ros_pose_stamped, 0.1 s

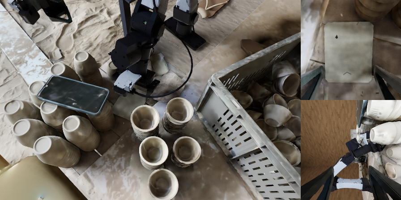R 383 47 206, -5 100 0, -3 0 -100, 68. L 343 303 6, 37 17 -91, 40 -92 0, 97. Camera 513 572 574, -30 -33 -89, -75 67 0
right_pose: {position: {x: 0.3830, y: 0.0468, z: 0.2057}, orientation: {x: -0.708, y: -0.005, z: 0.027, w: 0.706}}
right_gripper: {position: 0.0681}
left_pose: {position: {x: 0.3431, y: 0.3028, z: 0.0063}, orientation: {x: -0.957, y: -0.200, z: -0.204, w: 0.045}}
left_gripper: {position: 0.0971}

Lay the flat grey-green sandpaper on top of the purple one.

right_pose: {position: {x: 0.3830, y: 0.0469, z: 0.2058}, orientation: {x: -0.708, y: -0.005, z: 0.027, w: 0.706}}
right_gripper: {position: 0.0683}
left_pose: {position: {x: 0.3457, y: 0.3039, z: 0.0070}, orientation: {x: -0.956, y: -0.201, z: -0.209, w: 0.045}}
left_gripper: {position: 0.0982}
